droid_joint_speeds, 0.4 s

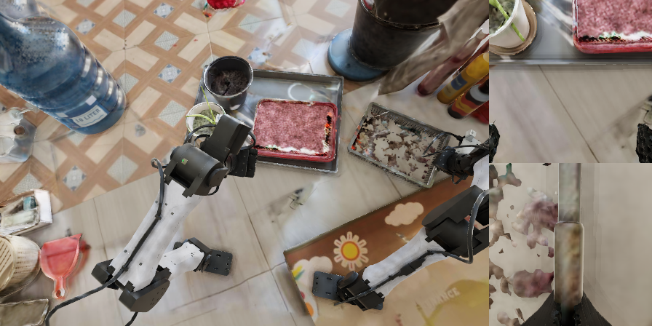R joints -35 137 110 -47 -16 -11, 455 -495 23, 38 7 -92, -34 -92 -20, 6. L joints -23 76 88 -77 -10 -21, 274 148 268, 45 0 -89, 0 -100 -1, 92. Camera 51 19 891, 32 14 -94, 19 -98 -9

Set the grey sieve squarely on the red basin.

[-0.01, -0.04, 0.25, -0.31, -0.02, 0.00, 1.00, 0.00, 0.00, 0.00, 0.00, 0.00, 0.00, 0.04]
